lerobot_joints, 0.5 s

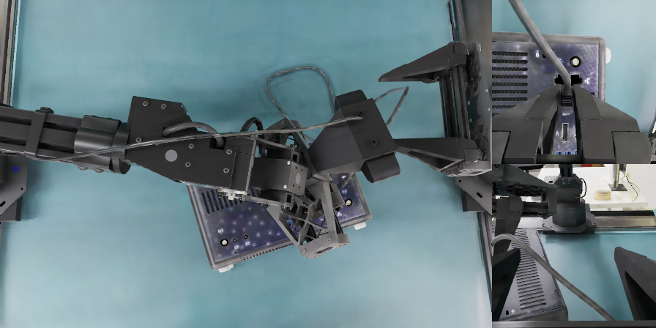R joints 0 -55 69 -1 -14 -1, 2 -181 303, 1 100 2, 100 -1 1, 71. L joints -10 23 -25 4 60 -30, -89 -109 243, -1 -54 -84, -94 -28 19, 8. Camera -167 -1 808, 21 -1 -98, -2 -100 0
{"right_j1.pos": -0.4, "right_j2.pos": -55.1, "right_j3.pos": 69.0, "right_j4.pos": -1.2, "right_j5.pos": -14.0, "right_j6.pos": -1.0, "right_grip.pos": 98, "left_j1.pos": -10.3, "left_j2.pos": 22.7, "left_j3.pos": -24.9, "left_j4.pos": 4.3, "left_j5.pos": 59.9, "left_j6.pos": -29.6, "left_grip.pos": 10}

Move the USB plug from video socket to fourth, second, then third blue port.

{"right_j1.pos": -0.4, "right_j2.pos": -55.1, "right_j3.pos": 69.0, "right_j4.pos": -1.2, "right_j5.pos": -14.0, "right_j6.pos": -1.0, "right_grip.pos": 98, "left_j1.pos": -20.6, "left_j2.pos": 12.6, "left_j3.pos": -7.3, "left_j4.pos": 30.8, "left_j5.pos": 49.8, "left_j6.pos": -49.0, "left_grip.pos": 0}
